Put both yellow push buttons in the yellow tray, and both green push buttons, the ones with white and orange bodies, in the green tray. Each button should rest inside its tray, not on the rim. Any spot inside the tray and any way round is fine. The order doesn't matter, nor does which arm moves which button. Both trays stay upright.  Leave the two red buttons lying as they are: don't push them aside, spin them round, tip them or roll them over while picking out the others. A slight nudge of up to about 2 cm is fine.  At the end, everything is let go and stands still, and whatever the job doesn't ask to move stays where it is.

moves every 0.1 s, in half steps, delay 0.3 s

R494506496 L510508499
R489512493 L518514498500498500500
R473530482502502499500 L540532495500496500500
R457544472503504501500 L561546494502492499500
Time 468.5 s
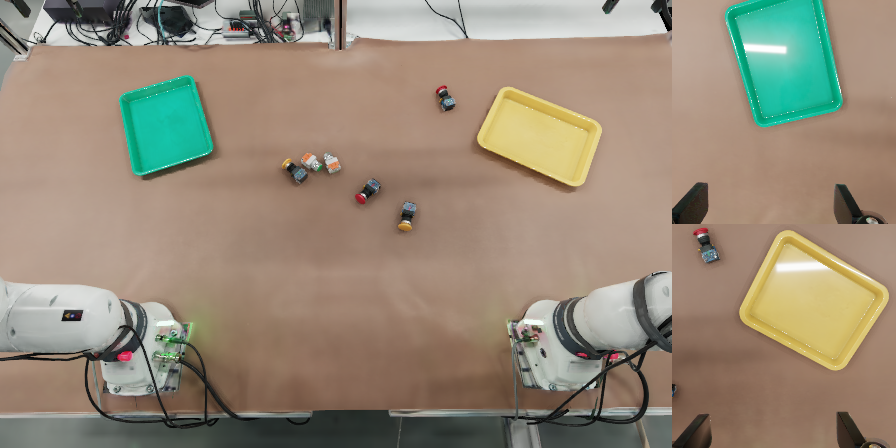C570 R634617395501599488600499503084e634568287 L366616395493600494599508509085e371567283

R448550465504506501500 L573554492504490499500
R442552452506508500500 L581558485504490499500
R440550447506510500500 L581556479503490497500
R441550444507510502500 L580552475505490496500
R443550443507510502500 L580550473505488496500
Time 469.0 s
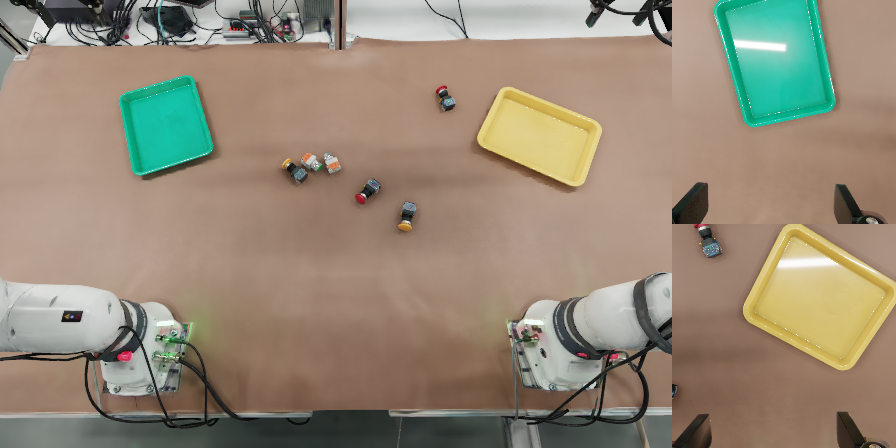C570 R629625394501599486600499503084e634567285 L374623395493599493599508512085e372567283

R443552443507510502500 L580550473504488494500
R443552445507510502500 L580550473504488494500
R441552446508510504500 L582550474504488494500
R440552447508510504500 L583552476504488494500
R440552449508510504500 L582550474504488494500
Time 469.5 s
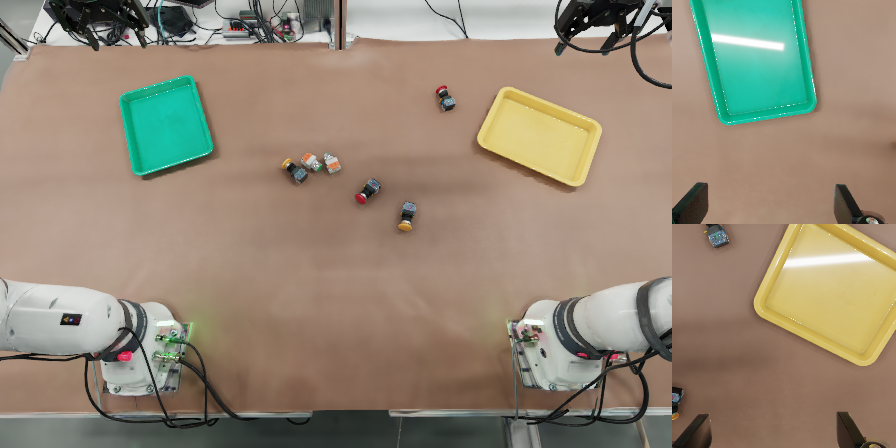C570 R620635387502599487600498500084e633565277 L388635394492599493598509517085e374566281

R442552448508510504500 L581550477504488492500
R440552449508510504500 L581550477504488492500
R442550448508510504500 L580550479504488492500
R442548448508510504500 L582552481502488495500
R442548448508510504500 L583554482502488495500
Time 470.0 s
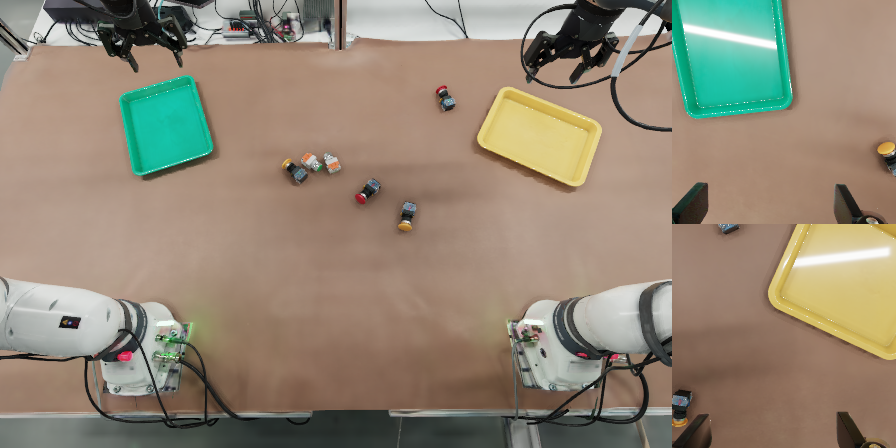C570 R609647380502599489600498497084e632564271 L403646391493600494597508522085e376566281

R443546450508510504500 L583556484502488495500
R443548452508510504500 L585558488502488493500
R443548452508510504500 L585560490502488493500
R445548451507510502500 L583558491500488494500
R445548451507510502500 L583558491500488494500
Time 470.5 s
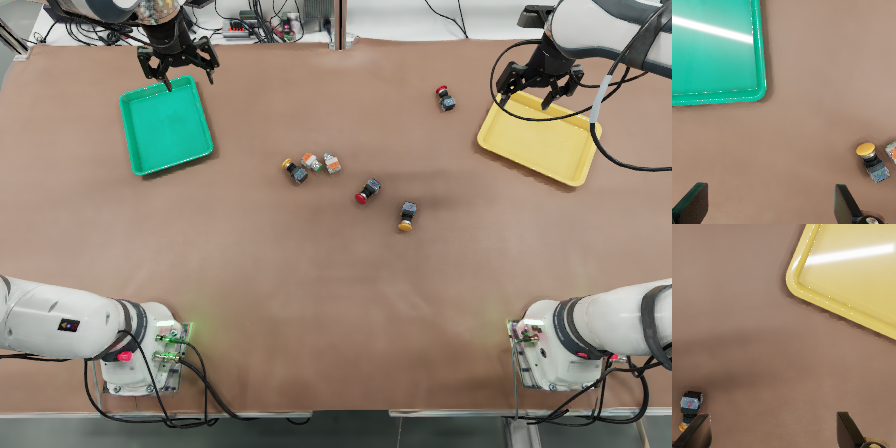C570 R599658373501600491600498493084e631564267 L417656388494600496596507528085e378566281

R443546452508510504500 L585558490501486496500
R444546454508510504500 L583558491501486496500
R446546453508510504500 L583558491501488496500
R446546453506510504500 L583558491502488495500
R447546455506510504500 L580556494503488497500
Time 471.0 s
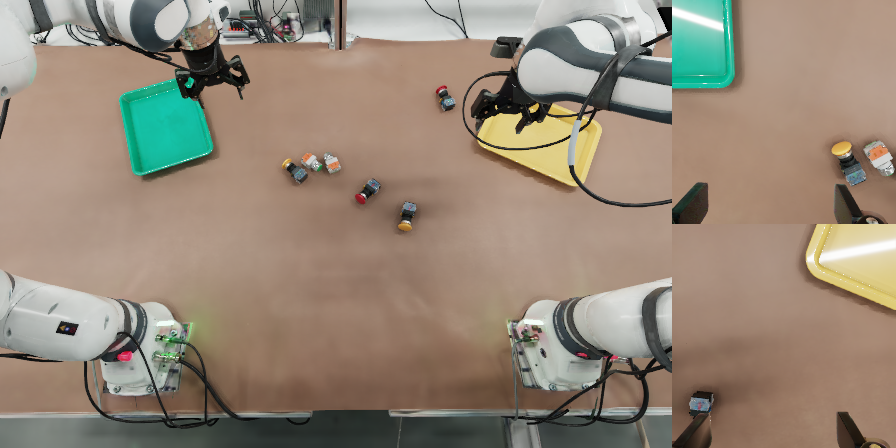C570 R589669366501600492599498490084e630564265 L431667386496600496594505534085e381568285

R445546455505510502500 L580558494503488497500
R443548458505510502500 L578558494502490499500
R442550461505510502500 L575558496502490499500
R440556461505510502500 L576558500503490501500
R439560464503510503500 L577556503505490502500
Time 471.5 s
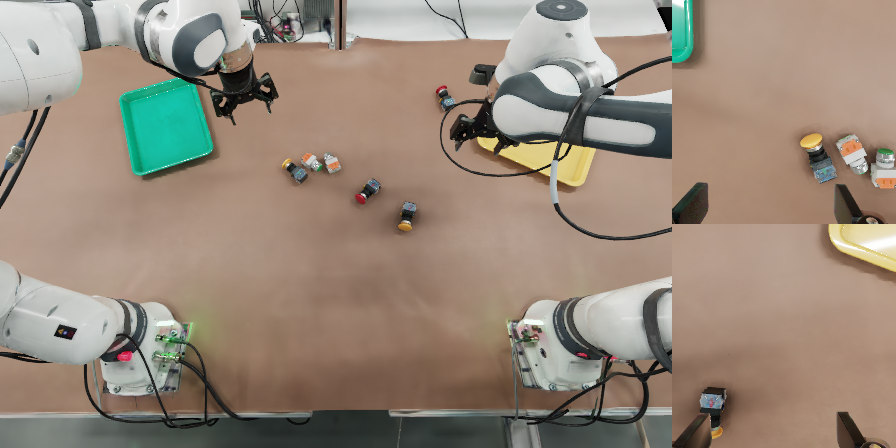C570 R580679358501600494599498487084e628564265 L446678384499600496592503540085e385571291

R439562464503510503500 L578554505505490502500
R438562466503510503500 L580554506504490501500
R438562466503510503500 L581556508504490501500
R440560466503510503500 L579556509504490501500
R442560467503508501500 L581556508505492502500
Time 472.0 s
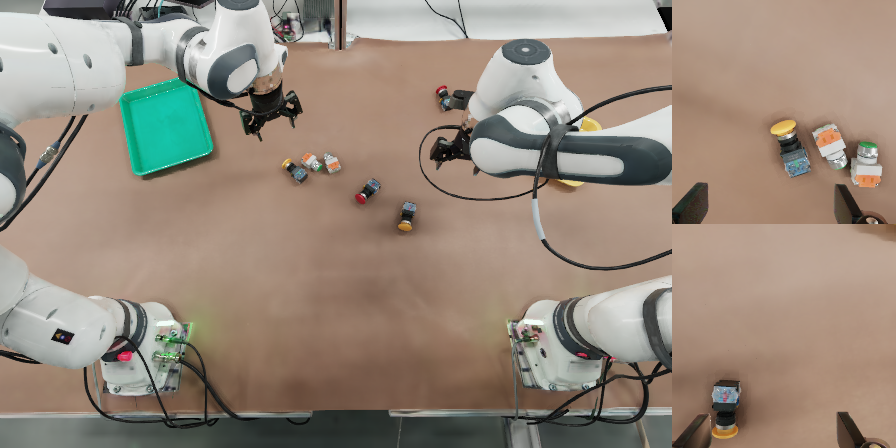C570 R570690351501600497599498483084e626564266 L460690381499600496589502545085e391575297

R442562467504508501500 L583558508505492502500
R445560470504508501500 L583556508505490502500
R445560470504508501500 L580554511504490501500
R450556472504506499500 L572550513506492500500
R459544480504506499500 L556540517506494500500
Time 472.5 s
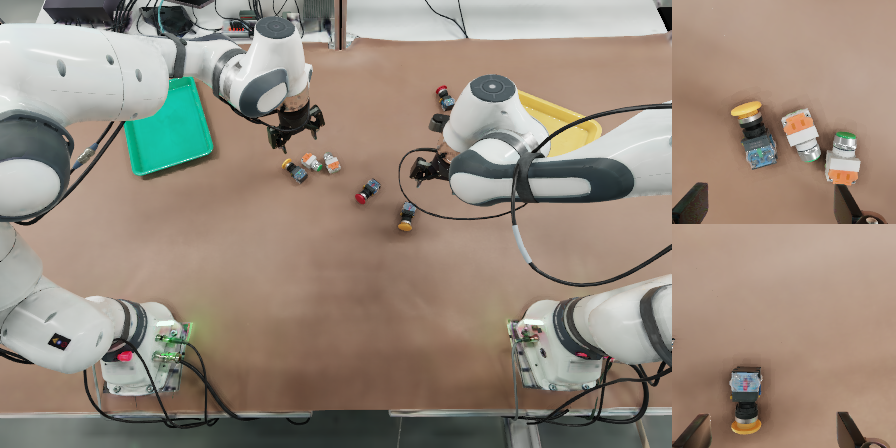C570 R559700344500600497598500479084e622565272 L474701379500600497586502550085e398581304

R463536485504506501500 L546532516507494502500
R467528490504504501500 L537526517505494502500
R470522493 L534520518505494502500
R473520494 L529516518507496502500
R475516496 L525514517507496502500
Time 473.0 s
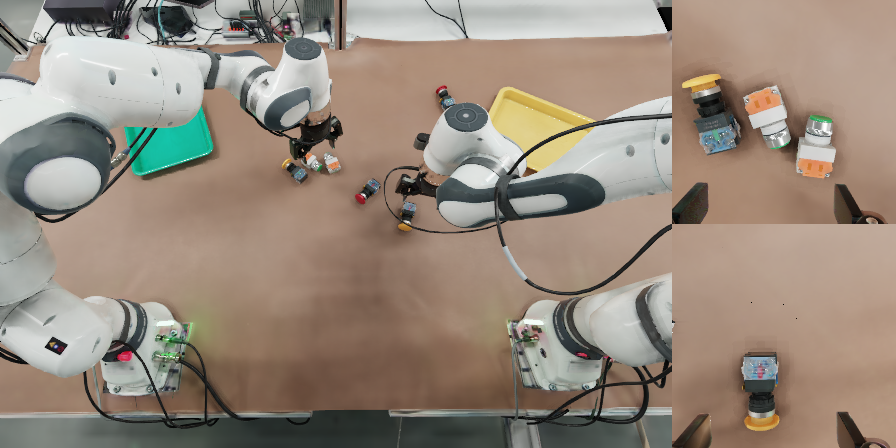C570 R552710338500600498597499476084e619567279 L486710377501600497584501554085e404588309

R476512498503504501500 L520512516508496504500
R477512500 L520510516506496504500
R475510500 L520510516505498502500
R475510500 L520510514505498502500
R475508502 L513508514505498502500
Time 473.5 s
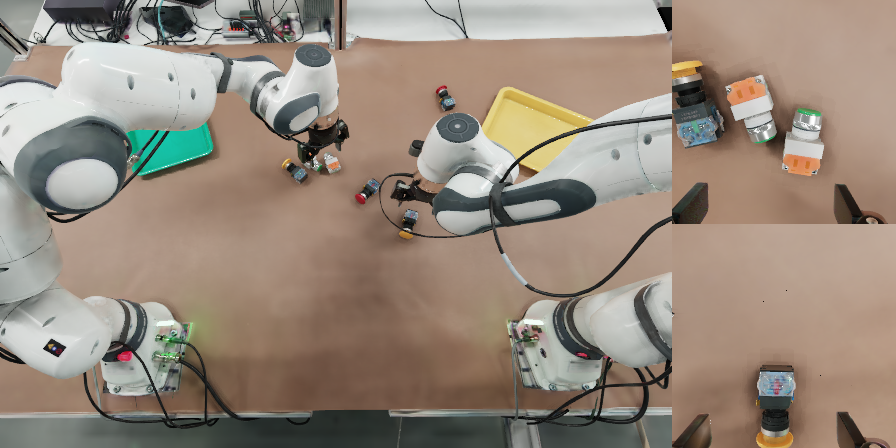C570 R550713336500600498597499475084e617568282 L490713377501600497583501556085e407591310

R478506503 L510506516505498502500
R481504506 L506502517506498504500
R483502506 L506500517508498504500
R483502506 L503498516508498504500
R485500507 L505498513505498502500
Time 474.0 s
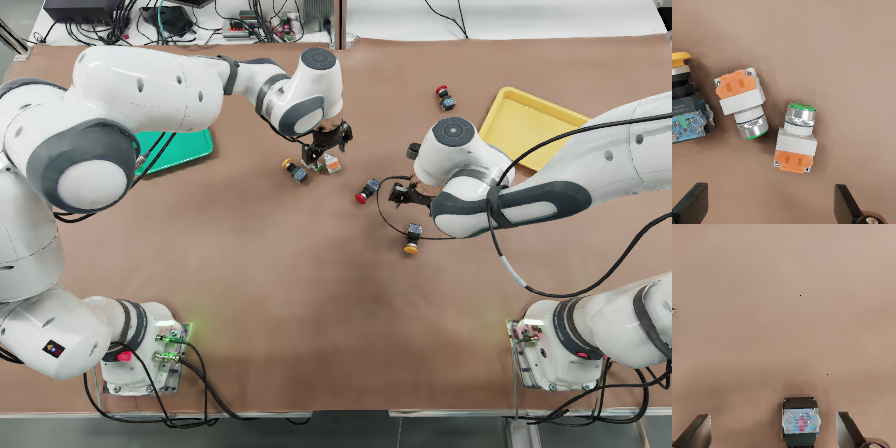C570 R549714335500600498597499475084e616569283 L492715377501600497583501556085e409592311

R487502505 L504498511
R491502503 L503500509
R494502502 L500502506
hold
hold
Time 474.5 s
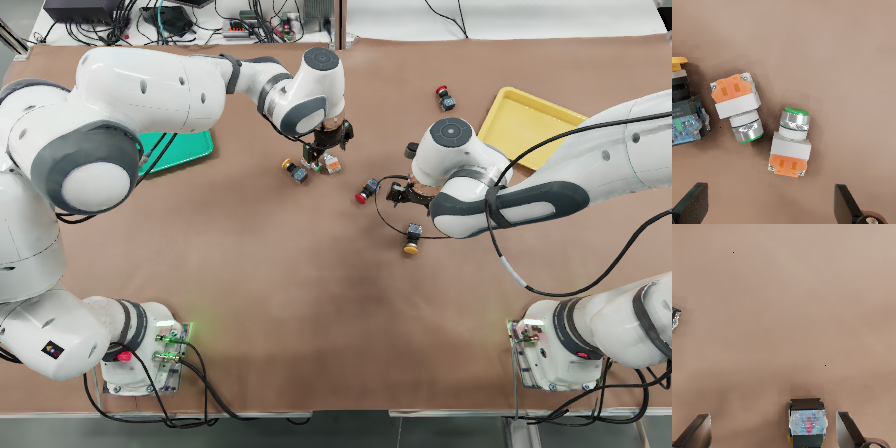C570 R547714336500600499597500474084e616569284 L493715379500600499582500557085e409593311

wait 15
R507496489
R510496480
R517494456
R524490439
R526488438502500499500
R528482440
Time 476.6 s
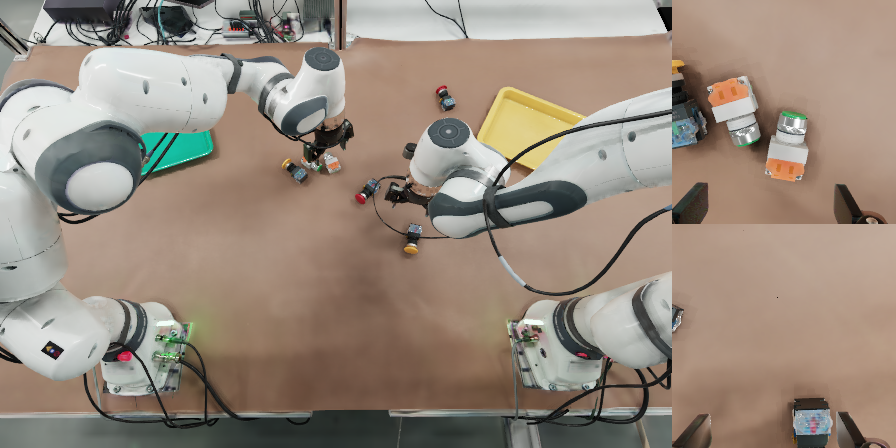C570 R546715335500600499597500475084e616569284 L493715379500600499582500557085e410593311

R527480449
R524482454
R523484461
R520486466501500504500
R518488471
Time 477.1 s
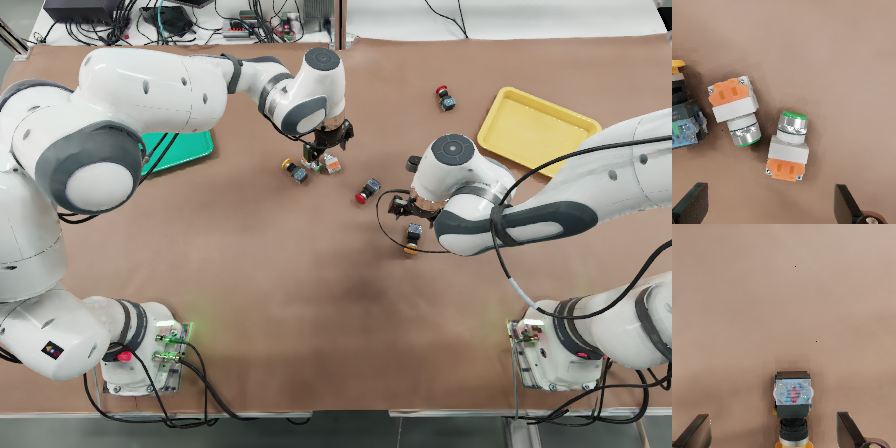C570 R549715327501600499597499476084e617568279 L493715379500600499582500557085e410593311

R518488473
R516488473
R516488473
R514488478
R514488485
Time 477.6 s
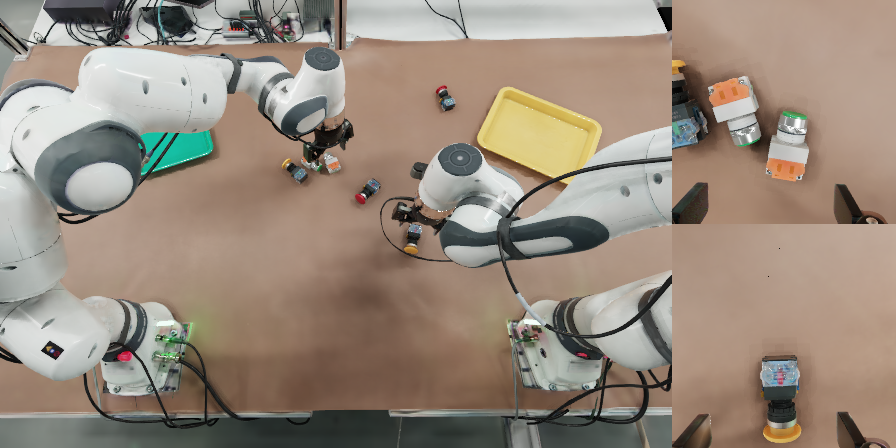C570 R550714322501600500597499475084e618566274 L493715379500600499582500557085e410593311

R511490490
R509490490
R509492490
R509492490
R510492492
